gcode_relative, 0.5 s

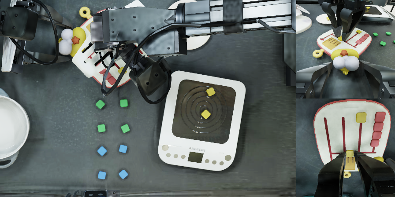R -9 -21 34, 1 2 -100, -68 73 1, 13. L -10 58 18, -14 -87 -47, -99 14 5, 54. Camera -114 -1 884, 0 -11 -99, 0 -99 11

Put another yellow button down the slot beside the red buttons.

T1 G91 G1 X-9.2 Y7.4 Z-0.7 A0.0 B0.0 C0.0 S0.0
T2 G91 G1 X0.0 Y0.0 Z0.0 A0.0 B0.0 C0.0 S14.3
